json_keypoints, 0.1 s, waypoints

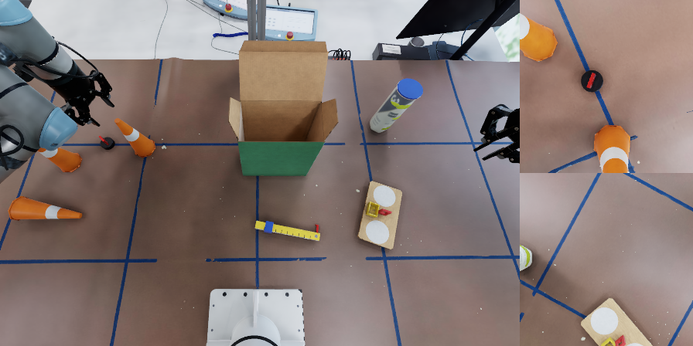R 410 -507 322, 0 -1 -100, -87 -49 0, 22. L 594 423 208, 0 0 -100, 91 -41 0, 66. Camera 188 -8 796, 35 -1 -94, -2 -100 1
{"right": {"points": [409.8, -506.8, 441.8, 428.3, -497.3, 321.8, 392.0, -517.5, 321.8]}, "left": {"points": [593.7, 422.5, 327.9, 633.4, 405.0, 208.0, 555.0, 440.7, 207.8]}}

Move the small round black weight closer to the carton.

{"right": {"points": [409.8, -507.9, 442.3, 428.5, -498.1, 322.4, 392.6, -517.8, 322.2]}, "left": {"points": [602.3, 501.9, 273.5, 645.4, 501.3, 153.6, 559.8, 502.5, 153.4]}}
